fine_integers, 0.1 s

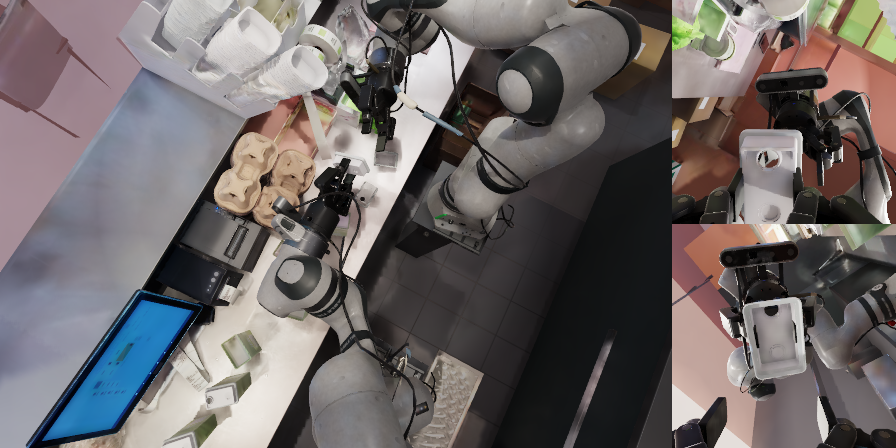R 269 -216 403, -29 95 12, -54 -6 -84, 74. L 290 -138 384, 1 -99 -12, 46 -10 88, 40. Camera 185 125 1210, 8 -16 -98, -88 -47 0
26895,-21604,40260,-14755,1954,7001,7366,29002,-13824,38375,16483,4120,-3468,3997

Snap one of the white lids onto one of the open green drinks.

27210,-23821,41359,-15682,3128,8576,7367,28742,-9385,37193,18400,3974,-2767,10
